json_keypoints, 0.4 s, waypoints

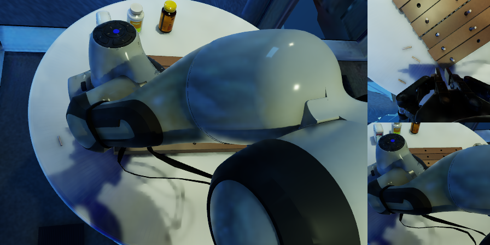R 505 178 94, 2 -4 -100, -54 -84 2, 17. Camera 105 192 850, 48 -22 -85, -6 -98 21
{"arm": {"points": [502.4, 182.6, 214.1, 515.2, 193.6, 93.8, 495.1, 161.9, 94.6]}}

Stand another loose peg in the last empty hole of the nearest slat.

{"arm": {"points": [442.7, 249.6, 204.1, 492.5, 258.8, 93.7, 484.5, 221.6, 93.5]}}
